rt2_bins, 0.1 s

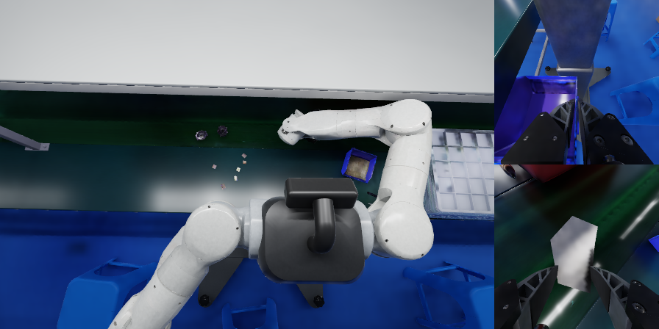R 415 -106 53, 36 -34 -87, -69 -72 0, 50. L -31 162 -54, 0 -59 -81, -100 -1 0, 3. Camera -9 135 1030, 26 0 -96, 3 -100 1

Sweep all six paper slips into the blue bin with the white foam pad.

0 129 128 127 128 128 131 130 128 128 128 128 128 128 255
